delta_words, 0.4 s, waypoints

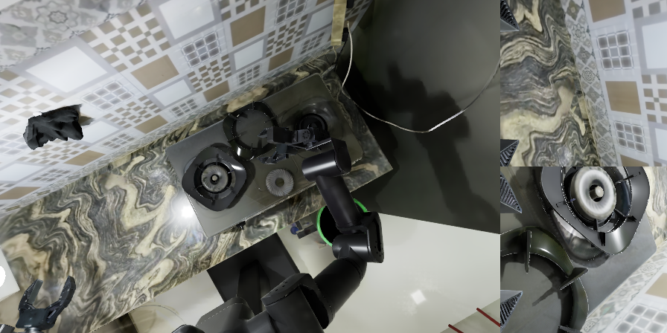R 33 904 161, -64 77 2, 3 0 100, 79. L -668 866 -286, -8 59 80, 99 -2 11, 103. Camera 1146, -1 100 10, 100 1 0

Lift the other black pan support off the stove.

R right 3 up 3 away 1 tipaway 0 open 1 L away 3 cw 1 tipleft 1
